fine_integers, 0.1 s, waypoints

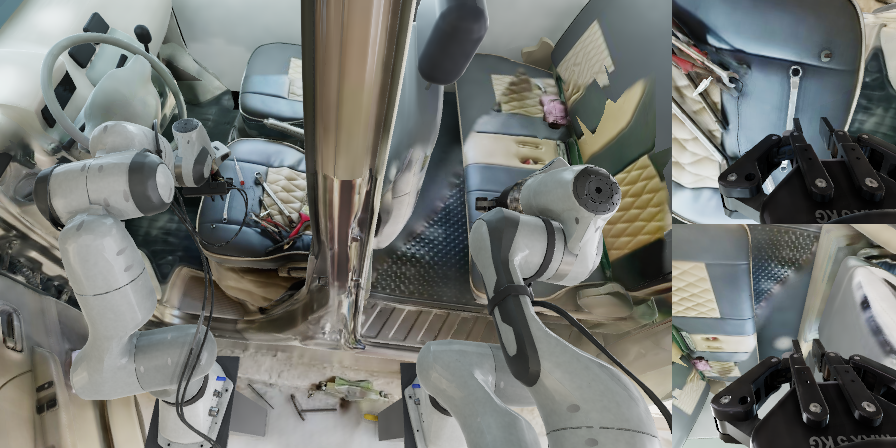R 343 -373 479, 47 2 -88, -1 100 2, 18. L 595 374 92, -1 0 -100, -12 99 0, 26. Camera -132 -24 1215, 49 0 -87, 3 -100 2
34323,-37323,47912,-12,26557,338,1812,59494,37370,9247,1810,-31302,68,2650

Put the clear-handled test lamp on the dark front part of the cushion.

34324,-37323,47912,-13,26557,337,1770,55439,38743,9346,234,-31341,68,2626
